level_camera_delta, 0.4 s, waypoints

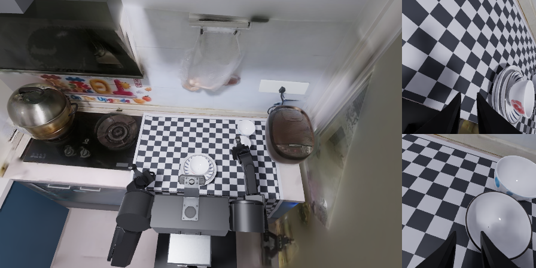R 219 1253 674, -13 63 76, 96 -12 26, 29. L -267 1220 485, 28 72 64, 72 -60 36, 19. Camera 1345, 0 85 52, 100 0 0

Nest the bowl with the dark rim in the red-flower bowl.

R495528533501499499501 L500500500500500500501
